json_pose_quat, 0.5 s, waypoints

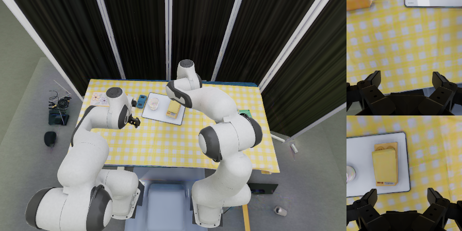R 556 -52 204, -1 1 -100, -23 -97 0, 85. L 334 247 238, 0 0 -100, -14 -99 0, 85. Camera -101 -32 1232, 46 2 -89, 8 -100 2
{"right": {"position": [0.556, -0.052, 0.204], "rotation": [0.002, -0.993, 0.116, 0.005], "gripper": 0.085}, "left": {"position": [0.334, 0.247, 0.238], "rotation": [0.002, -0.997, 0.071, 0.003], "gripper": 0.085}}

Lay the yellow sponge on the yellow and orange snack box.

{"done": true}
